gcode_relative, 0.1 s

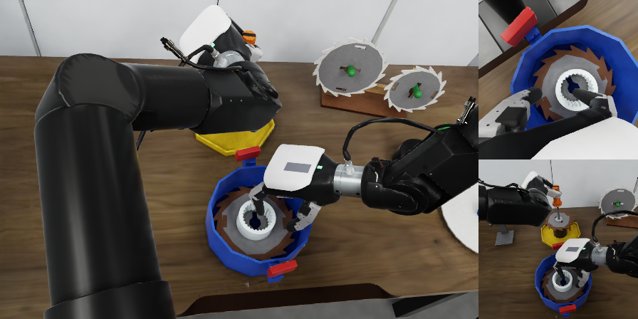R 342 -17 86, -24 16 -96, 59 81 -1, 42, tips -6 109 185, -5 171 180, -14 122 115, -33 124 111, -52 127 109. L 615 8 229, 48 -68 -55, 86 50 12, 24, tips 9 122 179, 8 165 176, 17 124 114, 36 124 110, 55 128 108. Camera 84 181 724, 50 -20 -84, -16 -98 14

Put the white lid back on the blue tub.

T1 G91 G1 X0.1 Y-12.3 Z5.9 A0.5 B0.0 C-1.5 S50.1
T2 G91 G1 X0.0 Y0.0 Z0.0 A0.0 B0.0 C0.0 S0.0
